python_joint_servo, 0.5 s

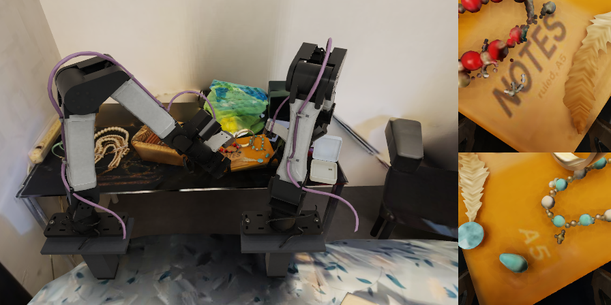R joints -26 103 47 -41 -39 -100, 263 -257 36, 19 61 -77, 95 -31 -2, 82. L joints -57 105 46 5 -6 -8, 234 -82 30, 40 -43 -81, -73 -68 0, 80. Camera -490 -121 713, 75 1 -66, 0 -100 -1
right.servo_j([-0.449, 1.805, 0.823, -0.717, -0.686, -1.740])
right.gripper.move(0.082)
left.servo_j([-1.003, 1.836, 0.799, 0.086, -0.104, -0.146])
left.gripper.move(0.080)

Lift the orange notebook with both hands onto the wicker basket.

right.servo_j([-0.439, 1.709, 0.874, -0.996, -0.809, -1.801])
right.gripper.move(0.079)
left.servo_j([-1.017, 1.693, 0.872, 0.004, -0.064, -0.143])
